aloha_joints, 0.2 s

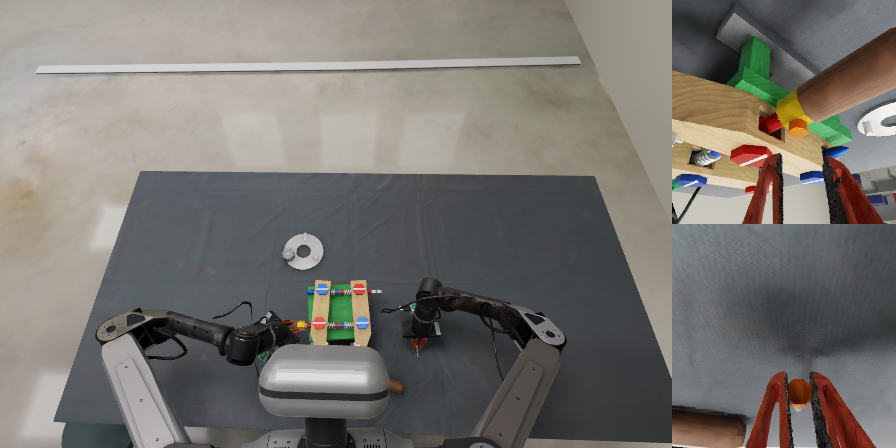R joints 16 135 -68 -5 -87 68, 304 -249 35, -35 2 -94, -3 -100 -1, 12. L joints -23 138 -29 49 83 116, 329 104 170, 41 -35 -84, 70 71 4, 22. Camera 52 -24 1212, 50 1 -87, -1 -100 -2
[-0.408, 2.410, -0.513, 0.851, 1.444, 2.032, 0.22, 0.286, 2.363, -1.190, -0.086, -1.517, 1.194, 0.12]

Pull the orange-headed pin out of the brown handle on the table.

[-0.408, 2.410, -0.513, 0.851, 1.444, 2.032, 0.22, 0.273, 2.375, -1.205, -0.101, -1.509, 1.190, 0.00]
